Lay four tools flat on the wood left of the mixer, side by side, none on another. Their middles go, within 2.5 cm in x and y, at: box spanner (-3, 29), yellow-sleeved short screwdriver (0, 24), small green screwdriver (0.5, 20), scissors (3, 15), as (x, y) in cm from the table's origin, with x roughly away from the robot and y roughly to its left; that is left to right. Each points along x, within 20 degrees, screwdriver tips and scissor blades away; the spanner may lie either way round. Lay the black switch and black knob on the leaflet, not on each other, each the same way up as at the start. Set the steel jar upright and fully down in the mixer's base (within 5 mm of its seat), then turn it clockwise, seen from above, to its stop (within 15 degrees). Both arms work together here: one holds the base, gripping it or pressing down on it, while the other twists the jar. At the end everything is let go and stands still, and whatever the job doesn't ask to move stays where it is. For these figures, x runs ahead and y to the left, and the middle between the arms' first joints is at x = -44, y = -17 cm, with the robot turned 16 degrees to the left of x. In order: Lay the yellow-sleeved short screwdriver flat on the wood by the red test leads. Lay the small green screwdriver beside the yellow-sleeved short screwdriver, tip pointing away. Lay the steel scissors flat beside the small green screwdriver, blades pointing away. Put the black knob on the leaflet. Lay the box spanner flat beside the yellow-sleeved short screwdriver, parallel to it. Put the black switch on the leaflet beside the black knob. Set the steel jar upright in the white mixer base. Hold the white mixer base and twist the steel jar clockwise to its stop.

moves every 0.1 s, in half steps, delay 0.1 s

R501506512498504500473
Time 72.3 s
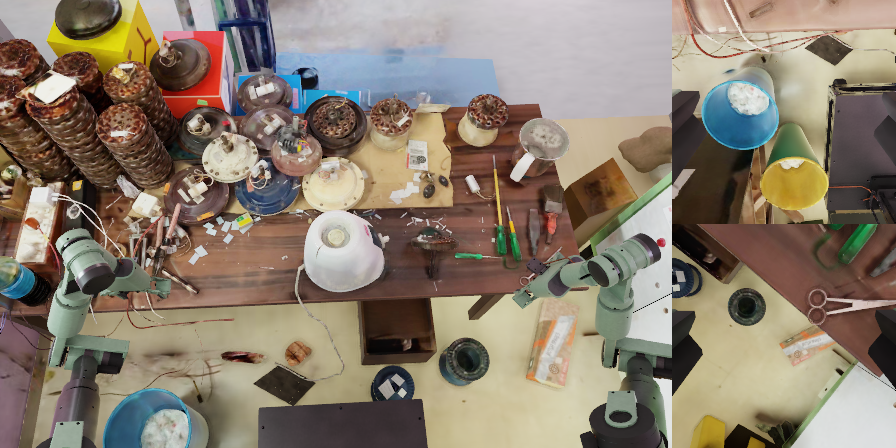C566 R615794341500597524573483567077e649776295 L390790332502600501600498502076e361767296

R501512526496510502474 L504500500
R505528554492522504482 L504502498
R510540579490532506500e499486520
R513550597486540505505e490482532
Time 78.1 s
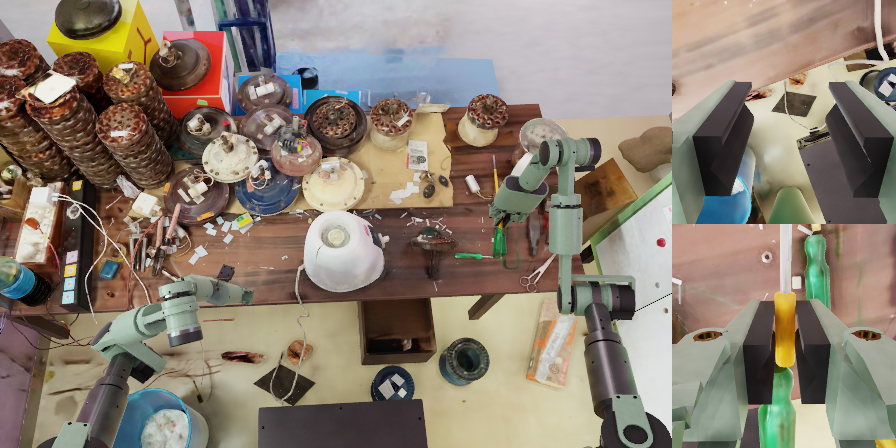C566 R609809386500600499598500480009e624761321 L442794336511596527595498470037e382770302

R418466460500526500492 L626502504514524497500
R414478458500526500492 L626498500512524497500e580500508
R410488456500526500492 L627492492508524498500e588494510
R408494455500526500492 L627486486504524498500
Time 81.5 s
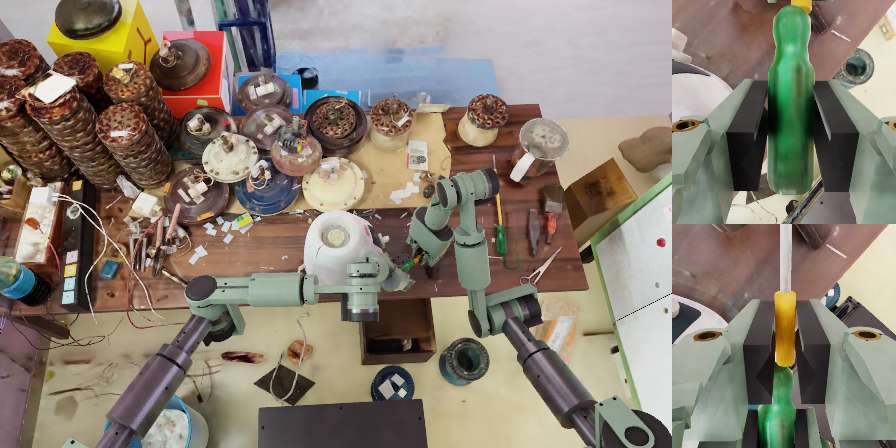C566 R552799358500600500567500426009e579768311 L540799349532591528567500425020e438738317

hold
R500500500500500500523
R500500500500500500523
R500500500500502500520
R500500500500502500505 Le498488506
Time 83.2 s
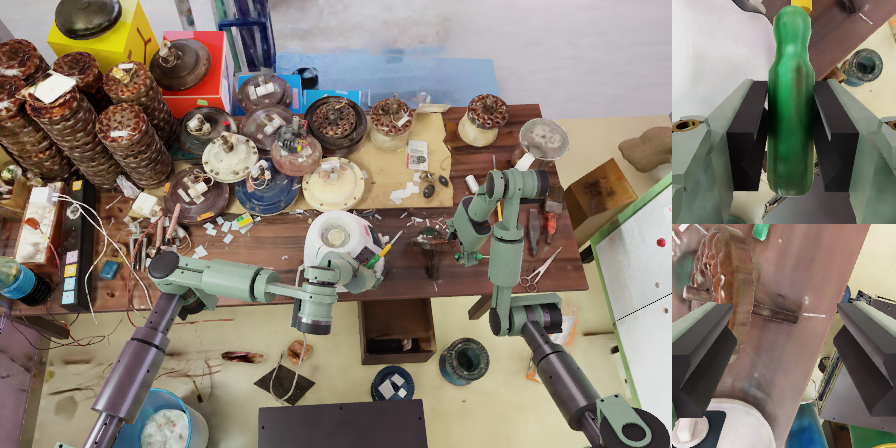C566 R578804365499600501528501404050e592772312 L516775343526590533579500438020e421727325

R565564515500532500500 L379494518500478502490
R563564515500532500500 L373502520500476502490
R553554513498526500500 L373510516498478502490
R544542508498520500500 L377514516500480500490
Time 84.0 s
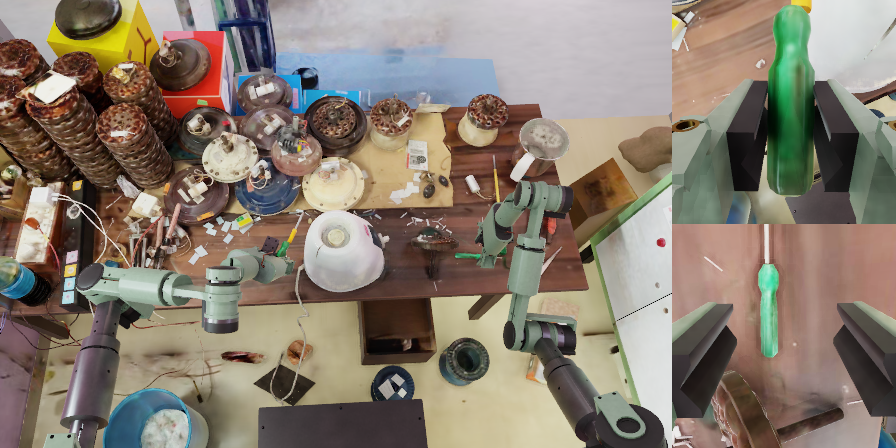C566 R597822370500600501496501400050e600779305 L465780351515590541594500465020e384738321

L406590503498490502490
L404594503498490500490e407558431
L406594503498490500490e412558424
L408596500496490502490
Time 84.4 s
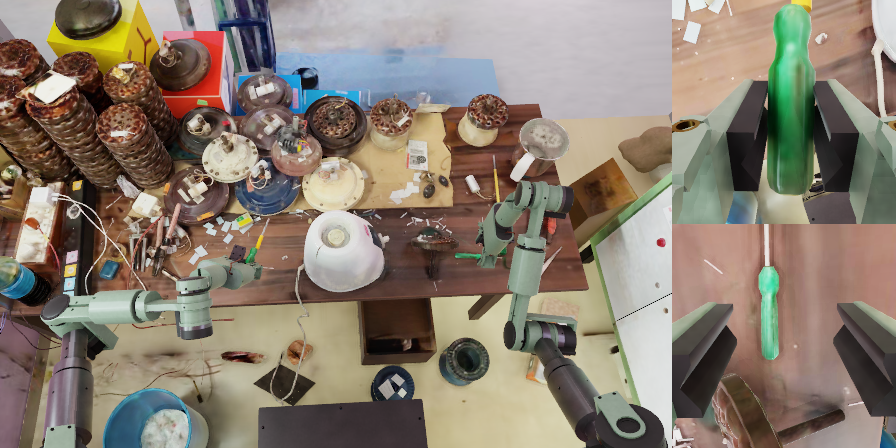C566 R597822370500600501495501400050e600779305 L445799353511590542596501472020e364750309

L418596498496490502490
L430594499498492500490
L456594496
L480588493e488540453
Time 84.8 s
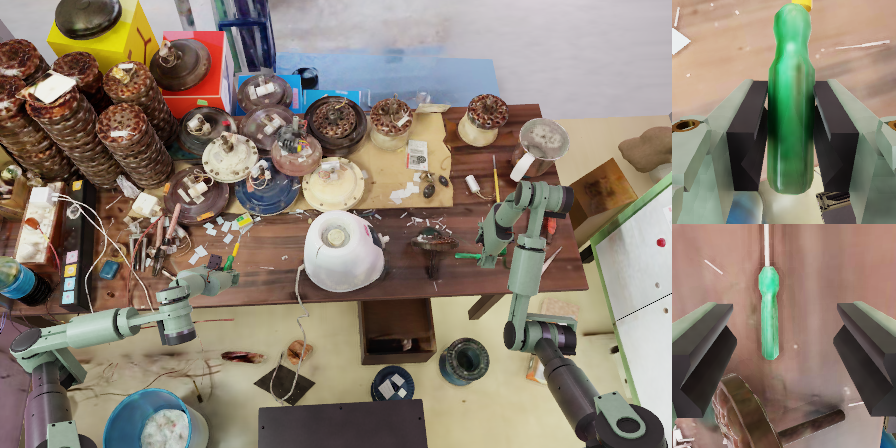C566 R597822370500600501495501400050e600779305 L428817355508590542598501479020e350757295

L496566492e502536466
L505544488
L504520494
L504508494
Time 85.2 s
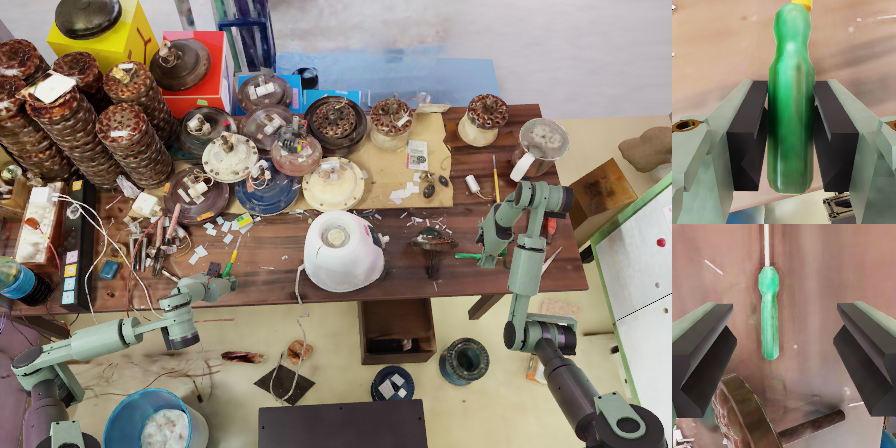C566 R597822370500600501495501400050e600779305 L426829355508590542598501479020e349763288

L506502494
L506502494
L506502496
L504504496
L502502496
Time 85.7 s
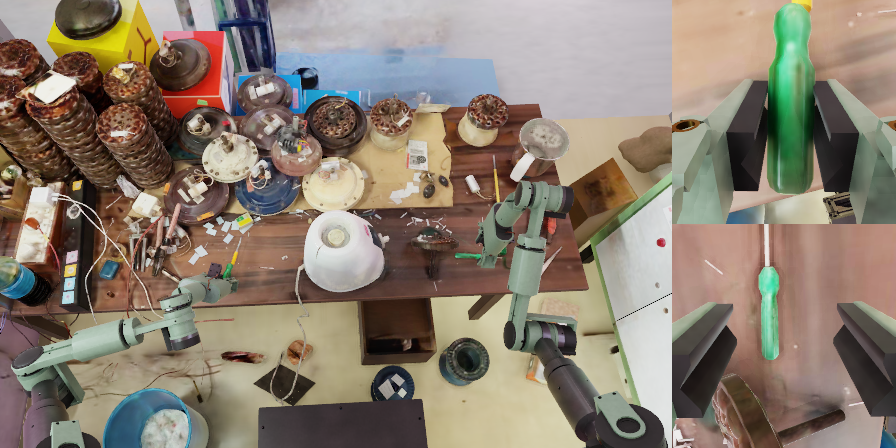C566 R597822370500600501495501400050e600779305 L427829354508590542598501478020e349763288

L502500498
hold
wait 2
R504512502500500500480 L500504500
R508524506500500500480 L500510500
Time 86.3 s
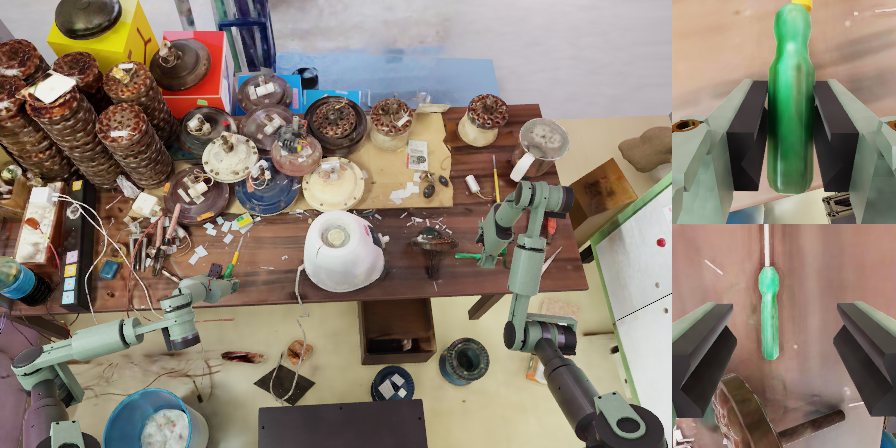C566 R597823370500600501495501400046e601779305 L427829354509590542598501478020e349763288

R512540511500502500487 L502514498
R515554513 L500518498
R510548508 L500520500
R504538504 L500518500
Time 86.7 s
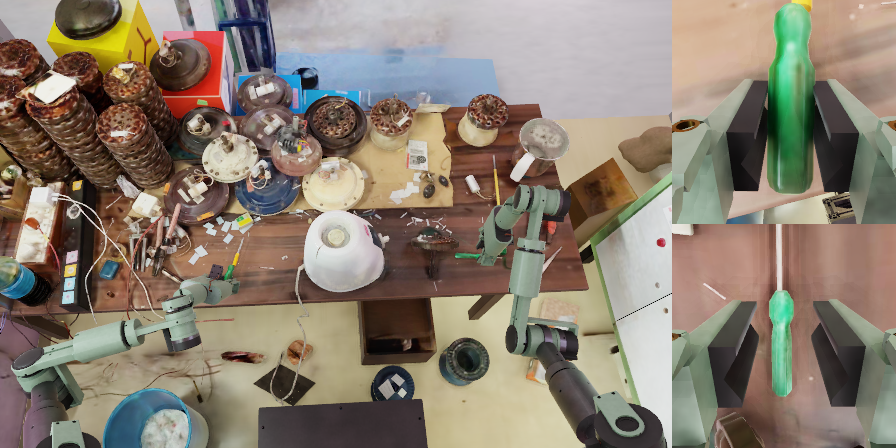C566 R600832372500600501494501400028e602781303 L427832354509590542598501478020e349764287

R502530500 L500514500
R500526500 L500512500
R500514500500502500479 L500506500500500500514e504512490
R500502500500502500479 L500502498500500500514e504510492
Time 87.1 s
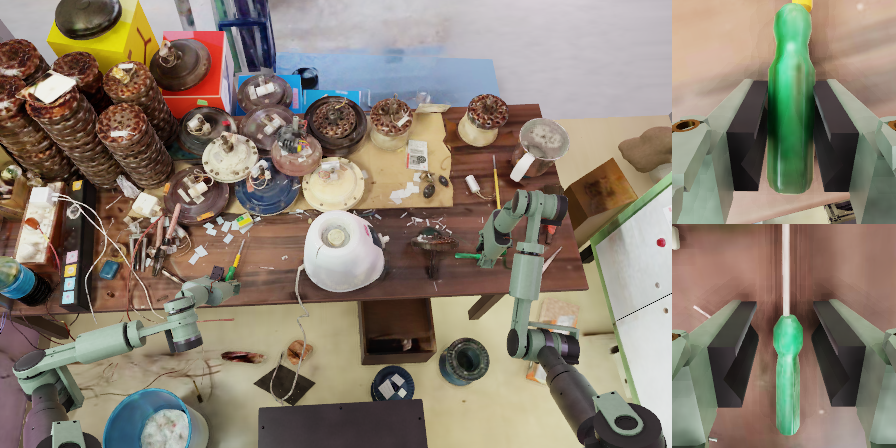C566 R602837373501600501493501400028e603782302 L427835354509590542598501478020e349765286

R500500500500500500487 L500502498500500500512
R500500500500500500495 L500500500500500500505
R498500500500500500495
R498500500500500500495
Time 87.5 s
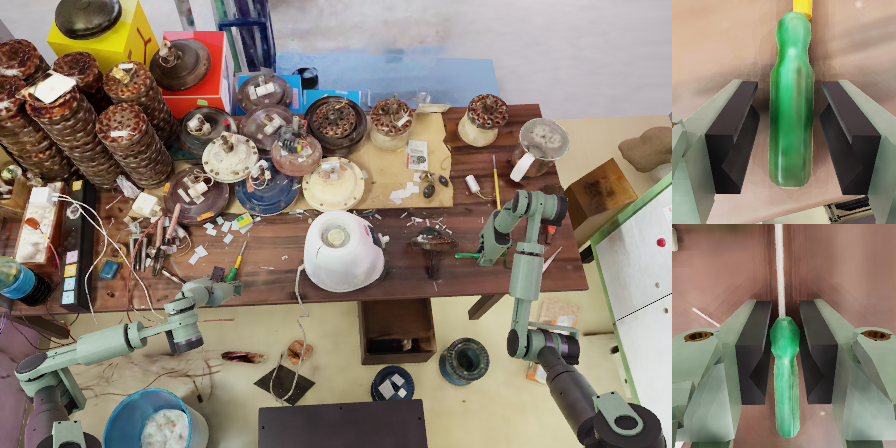C566 R602838373501600501493501400014e603782302 L427836354509590542598501478031e349766285

hold
R500490500 L500486496
R500480500 L498472490
R500460500 L505448482
R500440502 L511432479502502500500
R496426500500496500490 L547426476506510498500
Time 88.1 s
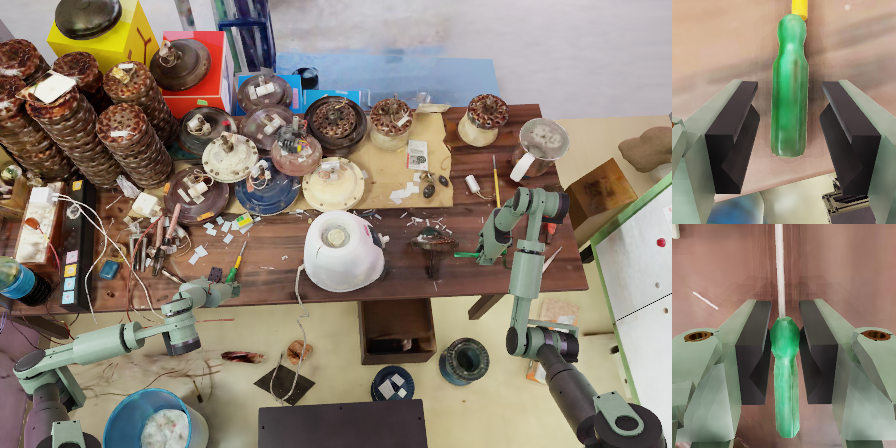C566 R600832372500600500492500400014e602781303 L427828351508590542598501478031e350765287

R498418500500494500490 L579424472510516496500
R490412500500486500490 L598424471512518495500e569526529
R484406497500476500490 L604424471512518495500e585530532
R464416490502468500490 L610426469510518494500
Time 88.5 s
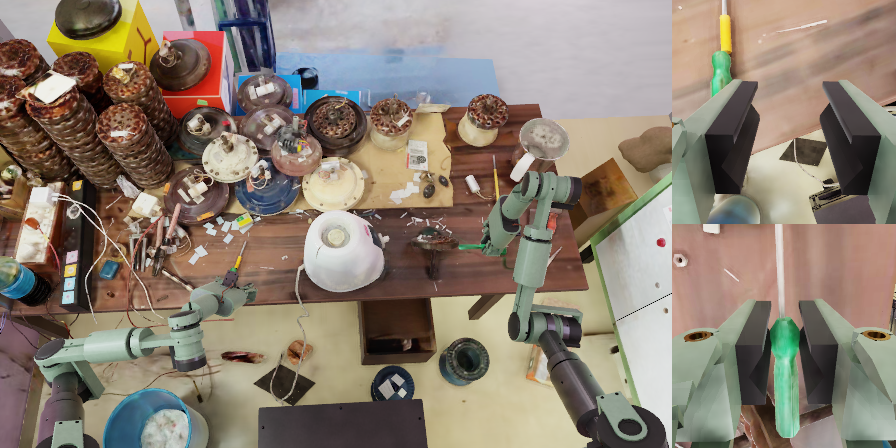C566 R599814372500600500501500400014e602775310 L444812345515587547595501468031e360766293

R449430485502464500490 L608428471510520494500
R431452481500462500490 L614436471510522496500
R415472476500464500490 L615446476508522496500e611506533
R405486473500464500490 L625458478504524496500e611504525
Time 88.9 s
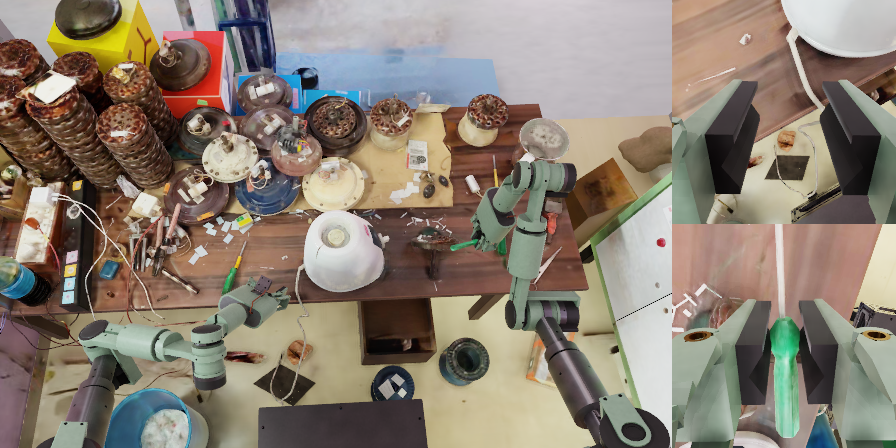C566 R590802369500600501524500403014e600770315 L464799339524583550590501456031e377767302

R399494471500462500490 L631472480500526498500
R397494469500462500490 L631478482500526500500
R399494469500464500490 L631480482500526500500
R417496474500470500490 L631480490500524498500e592480512
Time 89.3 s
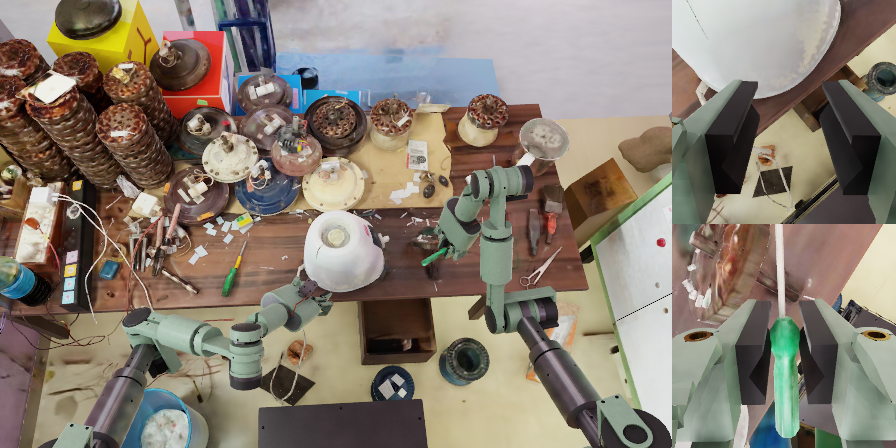C566 R569800363500600500550500413014e588770313 L491792335534582546580500440031e399765308

R433496479500476502490 L626484502502522498500e586474510
R455498486500484502490 L621492524500514500500
R472500493500490500490 L616494544500508500500
R486500495 L602496551
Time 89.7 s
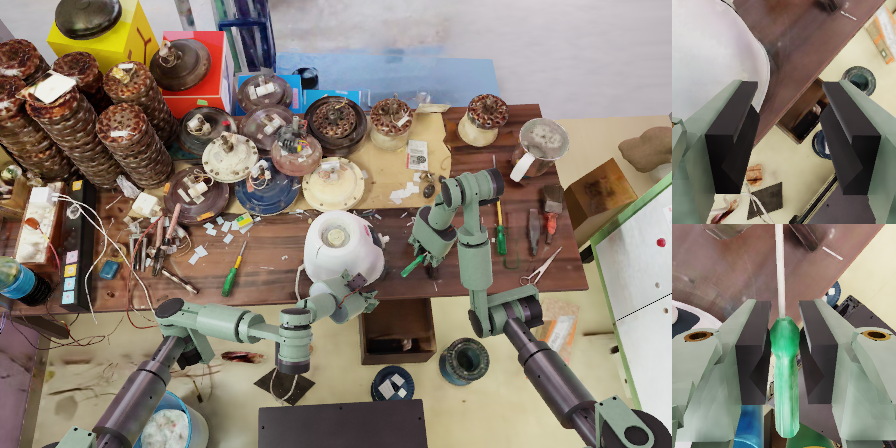C566 R553799358499600500566500425014e580769311 L522789338541582540569501427031e419758312

R496498498 L588498552
L560498537e537450518
L535498522e517454521
L517498511
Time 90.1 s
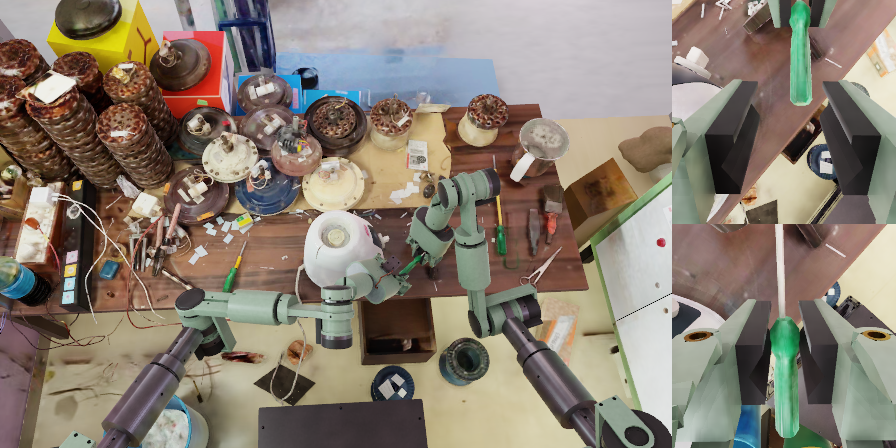C566 R552799358500600500567500425014e579768311 L538789347542582539568500426031e430750314

L506498504
hold
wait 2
L506510500
L512524503
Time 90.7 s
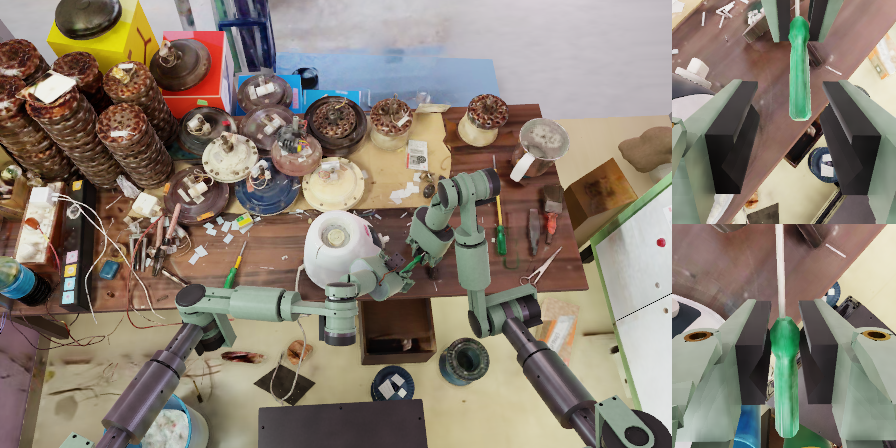C566 R552799358500600500567500425014e579768311 L539789348542582540568501426031e431747315

L518536507
L524544507e508492500
L520538507e506484506
L514526509
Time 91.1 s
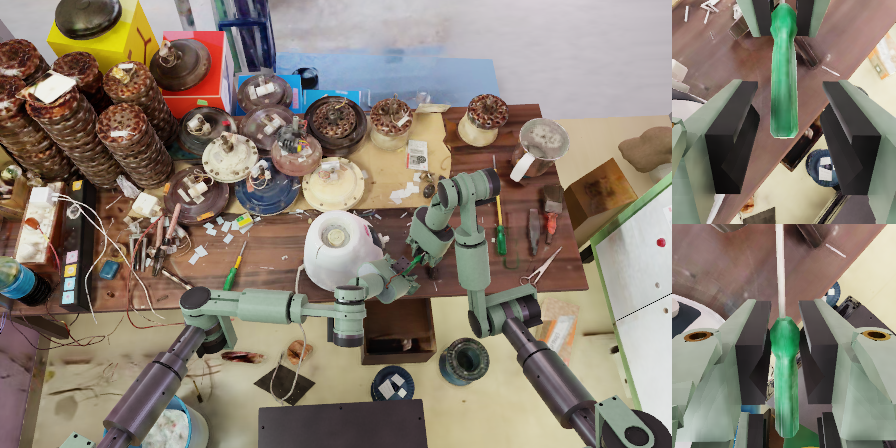C566 R552799358500600500567500425014e579768311 L544797348542582539567500426031e433748314

L506512506500498500476
L500502502500498500476
L500500500500500500483e496482510
L500500500500500500494e496482510
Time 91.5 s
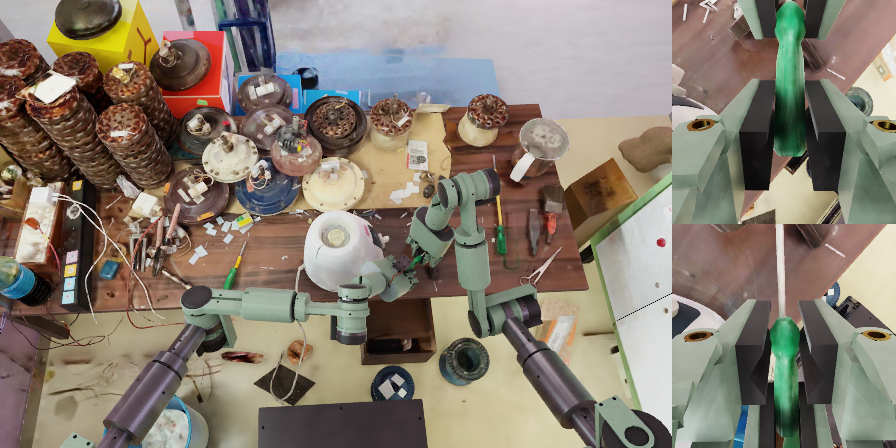C566 R553799358500600500567500426014e579768311 L545800350542582540569500427014e433747314

L500498502500500500494
L500500500500500500494
hold
hold
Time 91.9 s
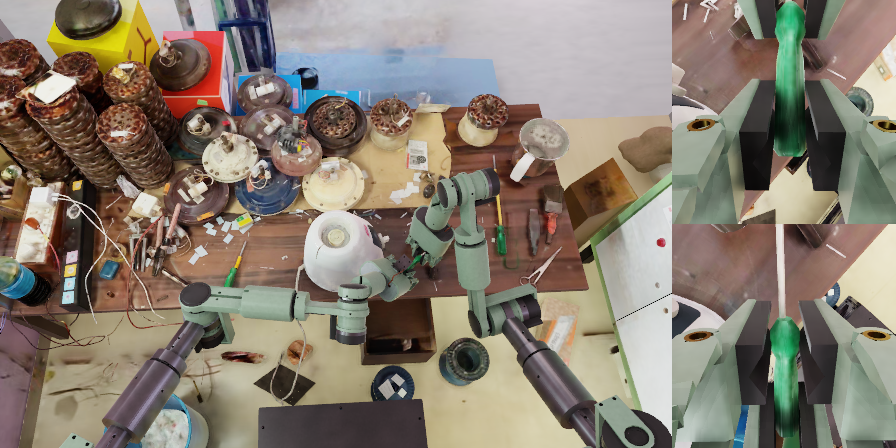C566 R552799358500600500567500426014e579768311 L545800350542582540569500427014e433745315

R500500500500500500524
R500500500500500500524
R500500500500500500520
R500500502500500500505 Le498488506
R500494500 Le498484510
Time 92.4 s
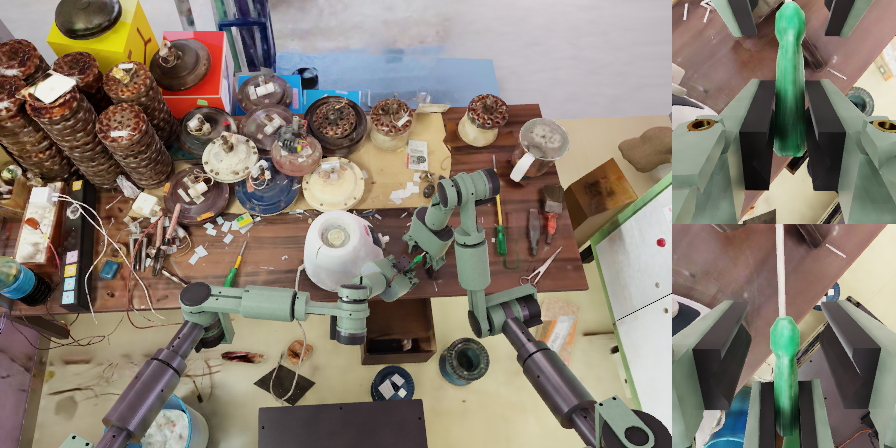C566 R552799358500600500567500426035e579768311 L545800350541582540569501427014e433745316

R500486500
R502474502 L490500492
R504464500 L481500483
R526474503502500500515 L463486472e467486516
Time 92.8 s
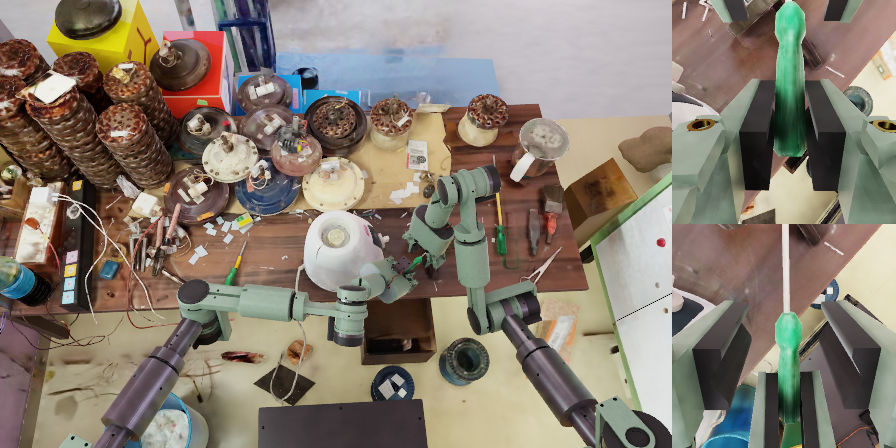C566 R552795358500600500567500426035e579767313 L544800349542582540568501427014e431743317

R548488504502498500515 L448474465500496500490e459482522
R570502505500498500511 L437440479500492500490
R584512508 L434408489500490500490
R590516506 L428408499500486500490
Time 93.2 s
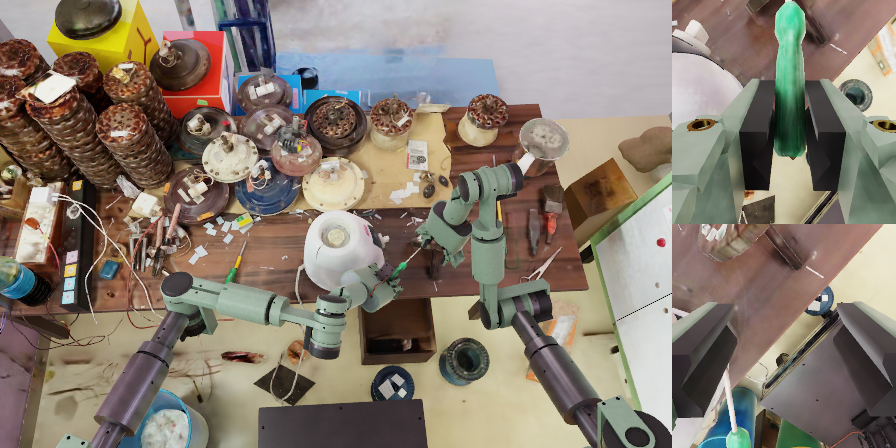C566 R563793359499600501568501427049e586767315 L532790343540582541572500430014e424741320

R590516506 L422420500500484502490
R588518506 L410442506500484502490
R588518506500498500500 L399464509502482500490
R588520506 L387484515500480500490
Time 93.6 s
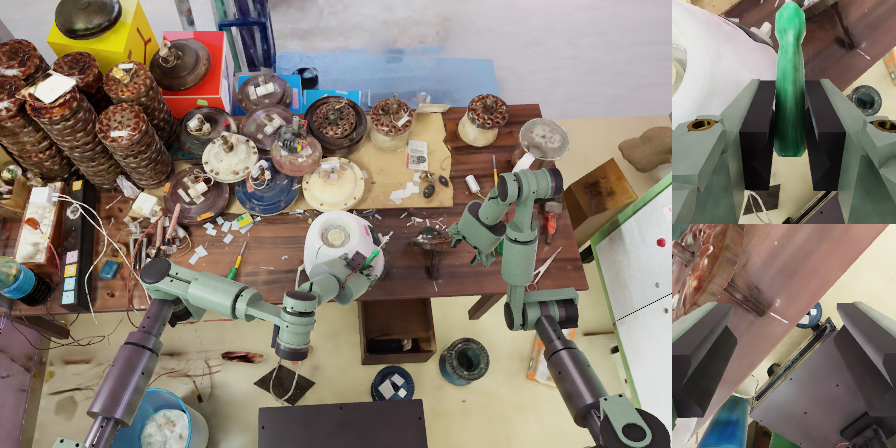C566 R582796360499600500569501427049e601771315 L514774344535582546580500440014e415734324

R588522506 L379498514500480502490
R584526506 L375504520500476502490e424530490
R582530506500498498500 L379506518500478500490e427538484
R582536506 L385526514500480500490
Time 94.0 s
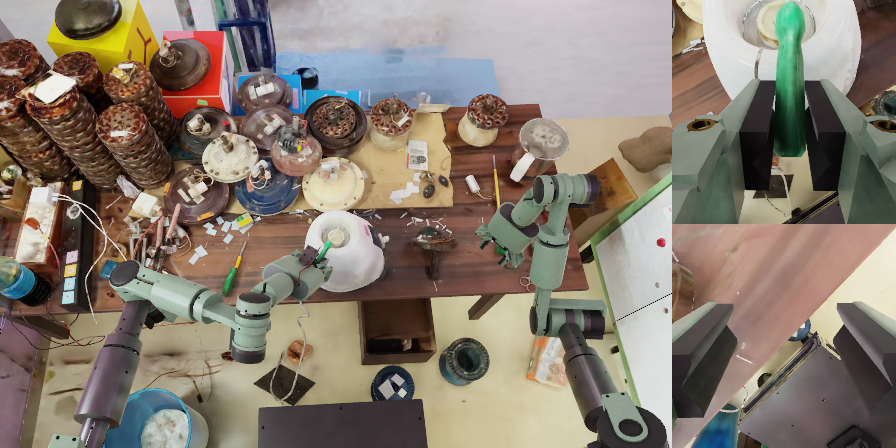C566 R600801361499600501569501428049e615773312 L488773348527582551588500453014e399738323

R582538504 L393538513500482502490
R580540504e567510473 L403560511498484502490
R580542504e565506473 L411578510498486500490e418564448
R582540504498498500500 L416592506498488500490e419574434
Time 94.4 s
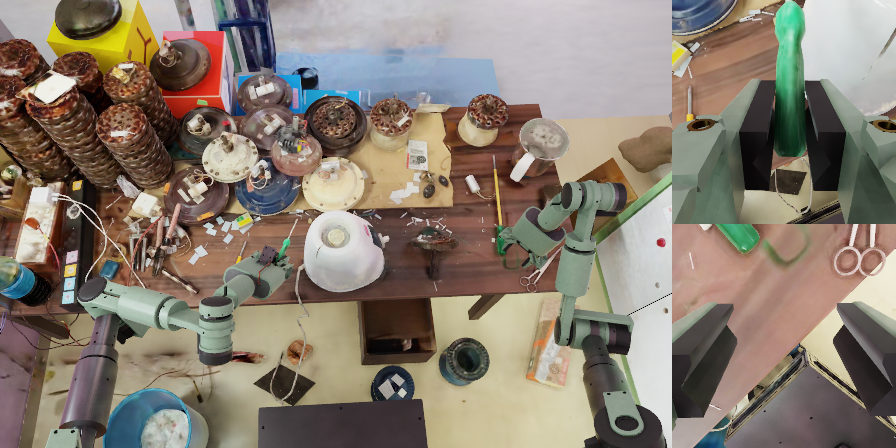C566 R617810362500600501570501429049e628776306 L466782351520582555594501466014e381747317

R580540504 L422604502498488500490
R574538506 L424604500498488502490
R570538503 L422602502498488502490
R556530503 L432602501498490500490e434544419
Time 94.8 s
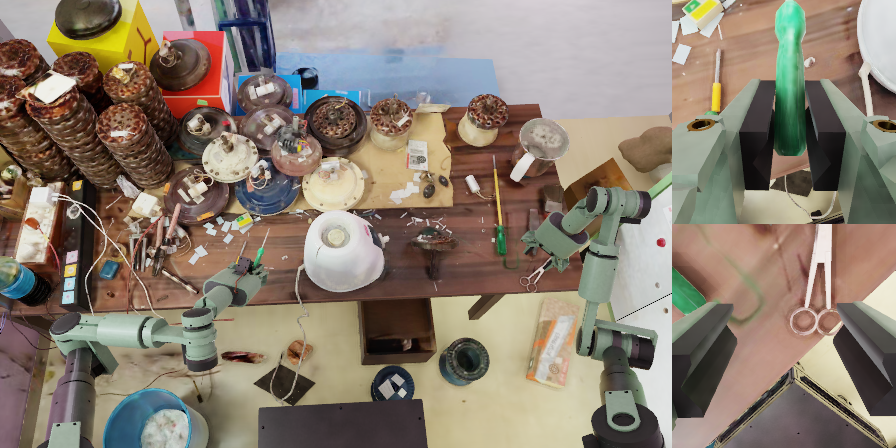C566 R634818364500600500571500429049e638777301 L449802353515581556597500474014e365760302

R546522502500498500500 L444600501500494500490e446542421
R530514501 L466594498
R518508501 L486590493498498500490
R508504500 L496564494
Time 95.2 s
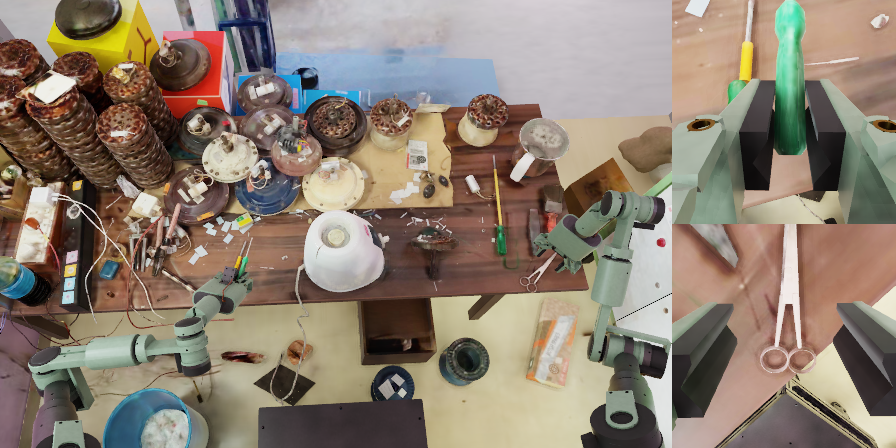C566 R642822364500600500571500430049e643777298 L438822354512581557598501479014e354768288

L504540494
L504518496e503512488
L504506496e502508492
L506504494
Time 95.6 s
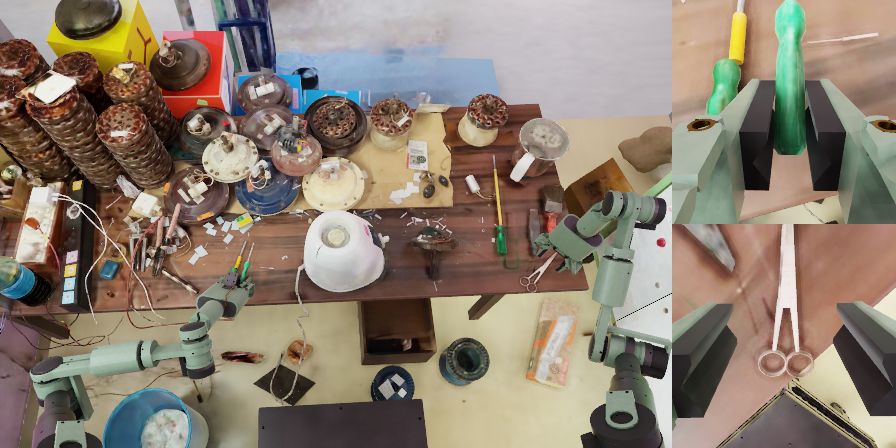C566 R643823364500600500571500430049e643777298 L438829354511581557598501479014e354771284

L506500496
L506500496
L506502496
hold
hold
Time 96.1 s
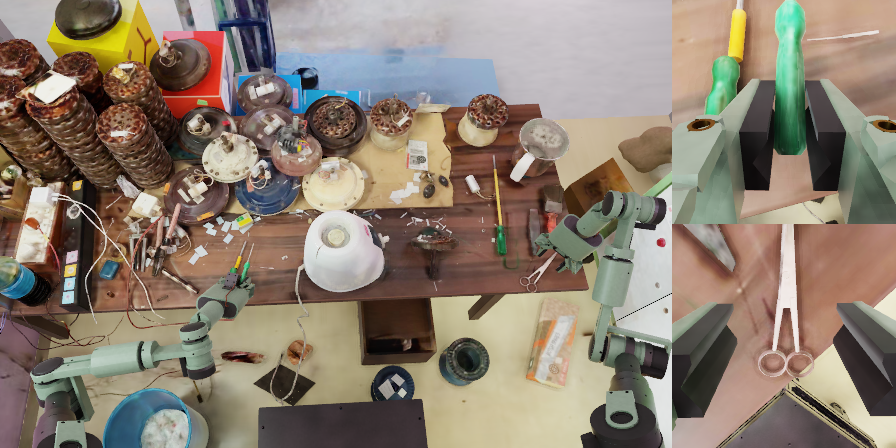C566 R643823364500600500571500430049e643777298 L438829354511581557598501479014e354771284

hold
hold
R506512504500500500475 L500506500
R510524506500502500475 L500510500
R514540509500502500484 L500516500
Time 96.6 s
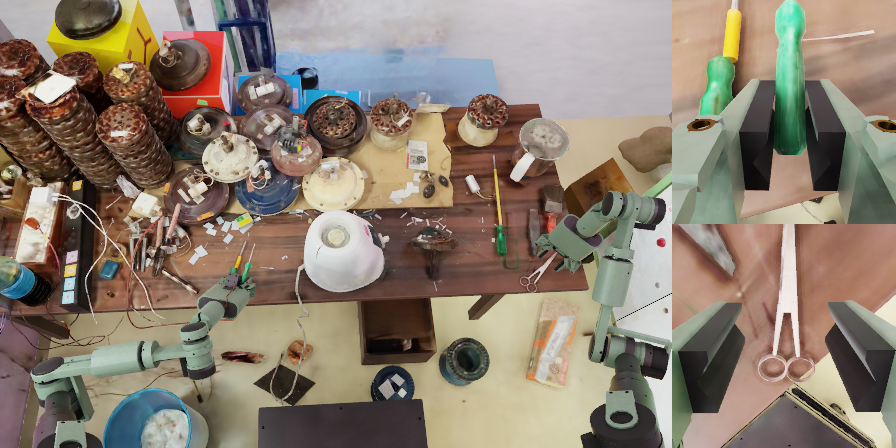C566 R643824365500600500571500430032e644777298 L439830353512581557598501479014e354771284

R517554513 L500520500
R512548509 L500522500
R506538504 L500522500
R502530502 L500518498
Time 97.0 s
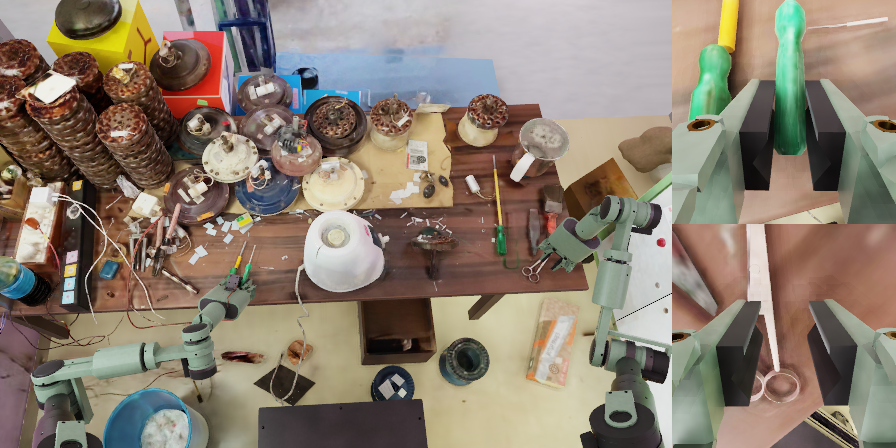C566 R647833367500600500571500429024e644778296 L438833354512581557598501479014e354772283

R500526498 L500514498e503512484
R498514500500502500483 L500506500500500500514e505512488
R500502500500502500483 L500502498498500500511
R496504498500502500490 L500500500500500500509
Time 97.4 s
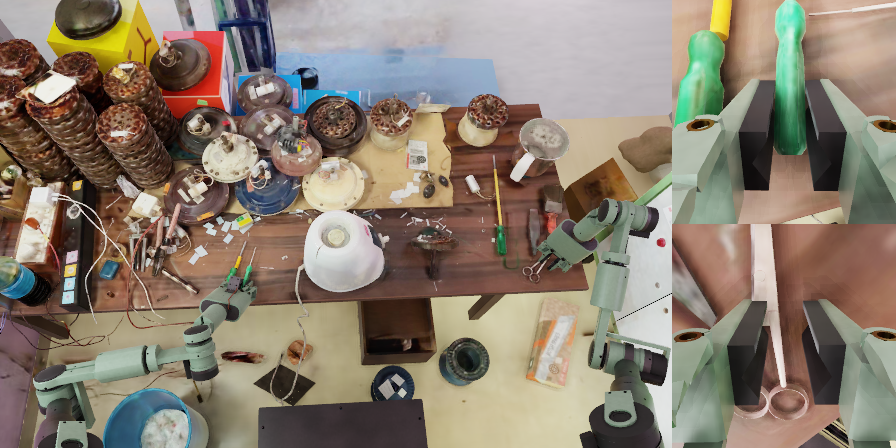C566 R647836368499600501571502429018e644779295 L438836353512581557598501479014e355774280

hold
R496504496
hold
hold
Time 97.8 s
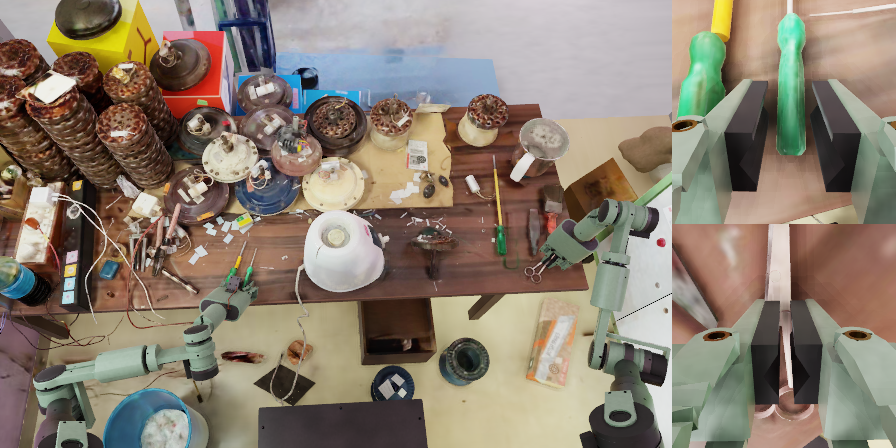C566 R647836368499600502570502429005e643779295 L438836354512581557598501479021e355774280

hold
hold
R500502496
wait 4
R500496498498500500522
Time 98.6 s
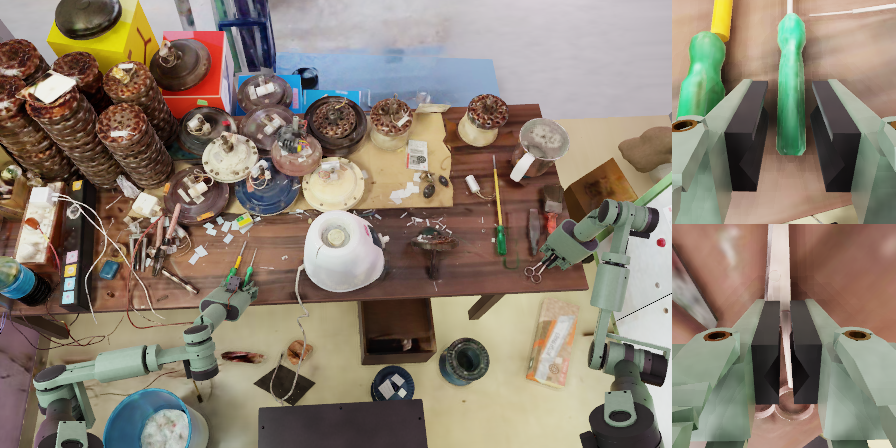C566 R647836368500600502570502429005e644779295 L438836354512581557598501479021e355774280

R500490498498500500522
R504476502500500500516
R508462508
R507450516500502500525
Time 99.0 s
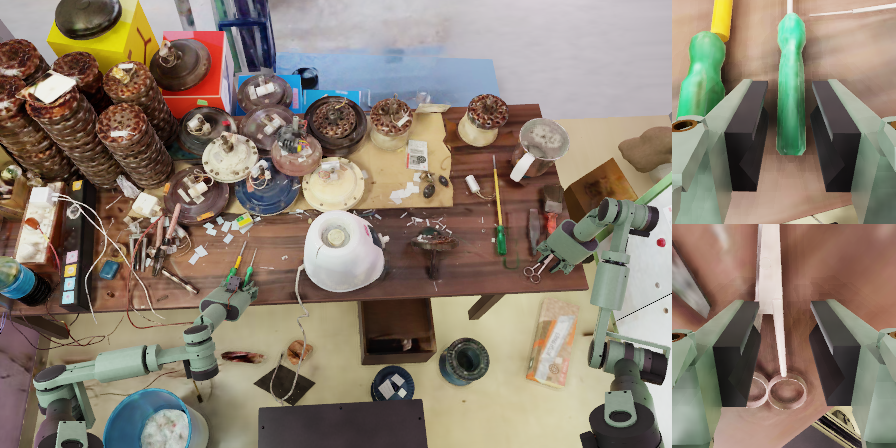C566 R647835367499600500570501429025e644778296 L438836354512581557598501479021e355774280

R509442522500504500525
R505456518500504500518
R502472510
R500486506
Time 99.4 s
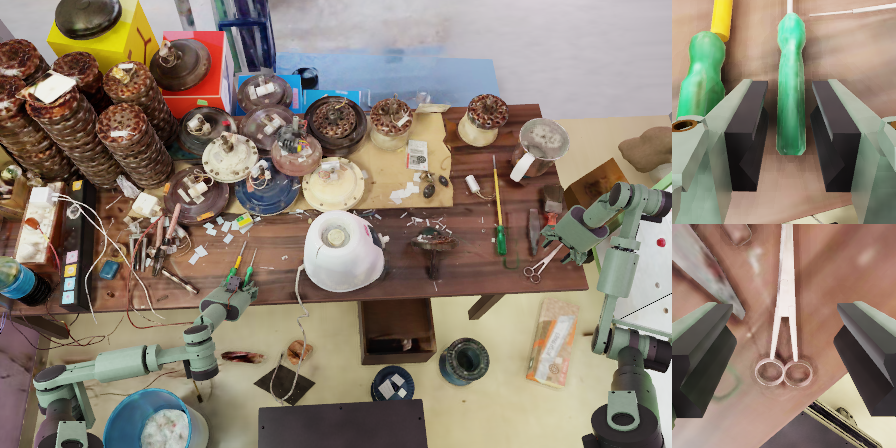C566 R648824371499600501569501428050e644773302 L438836354512581557598501479021e355774280

R502496502
hold
hold
hold
R502512502500502500477
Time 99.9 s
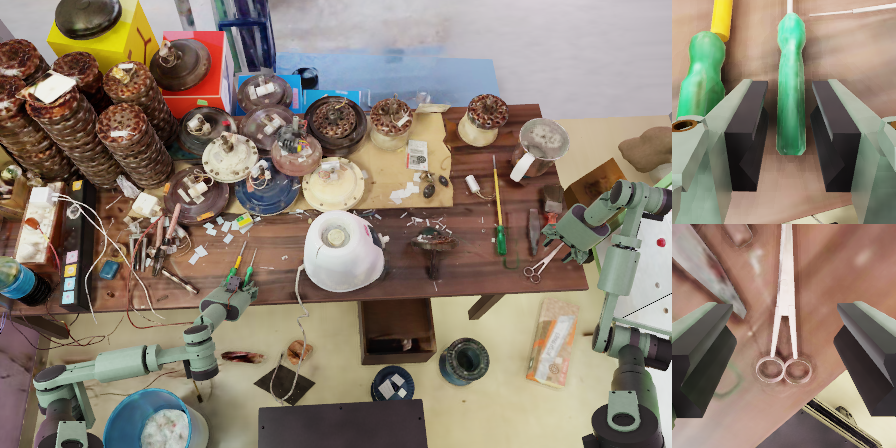C566 R648823371499600500569501428050e645773302 L438836354512581557598501479021e355774280

R502524502500502500477
R504542502500502500485
R506556502500504500500
R504548500
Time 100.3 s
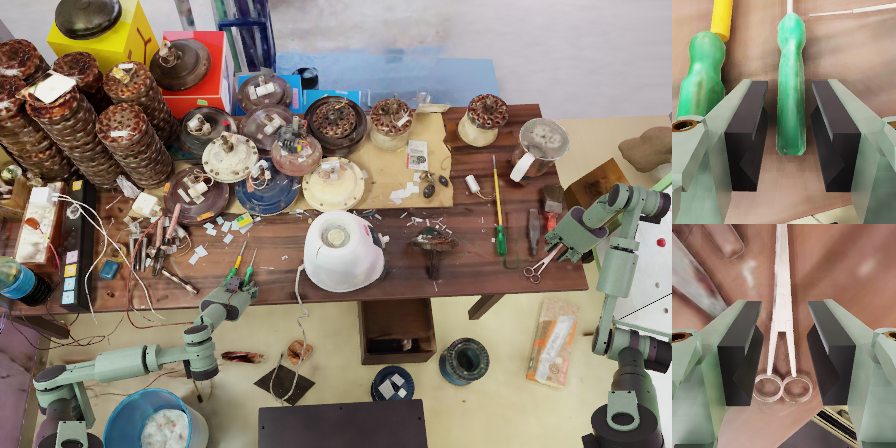C566 R650829372500600501568501426024e644774301 L438836354512581557598501479021e355774280

R500536498
R500530498
R500526500
R500514500500500500481
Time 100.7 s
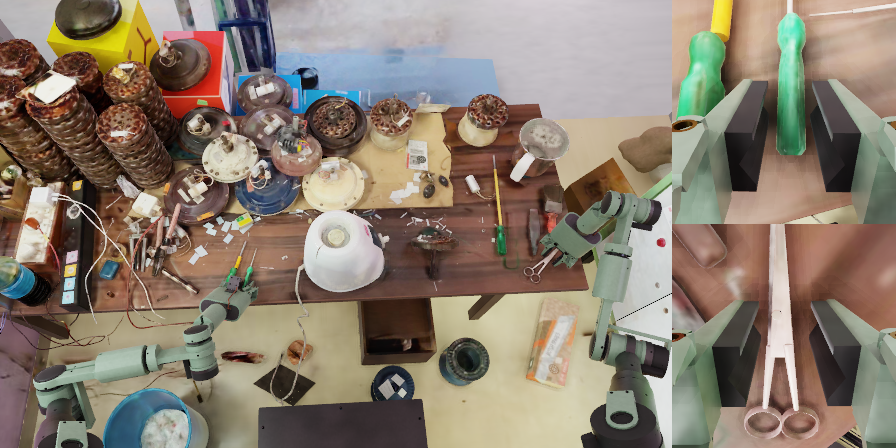C566 R650837372500600500567501426026e644776299 L438836354512581557598501479021e355774280

R500504498500500500481
R500500500500500500488
hold
R500502500500500500495
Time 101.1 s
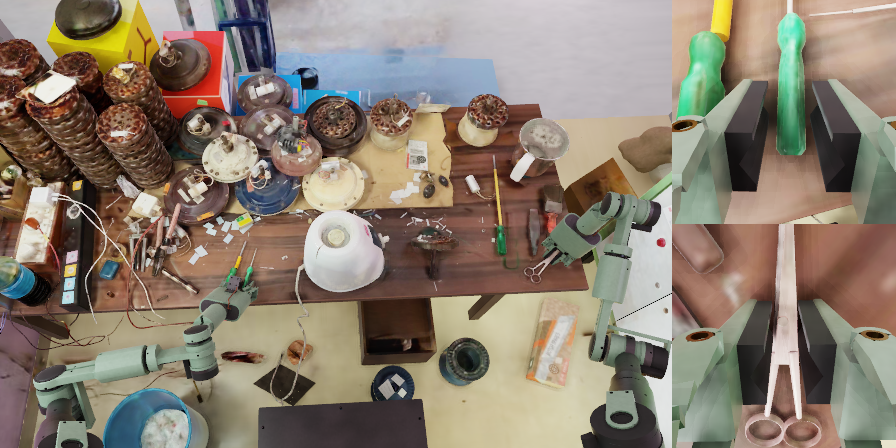C566 R650838372500600501567501426013e643776298 L438836354512581557598501479021e355774280

R500502500500500500495
R500490500 L500488496
R500478500 L498476492
R496454500 L501454484500502500519
R492434500 L507432478500504500519
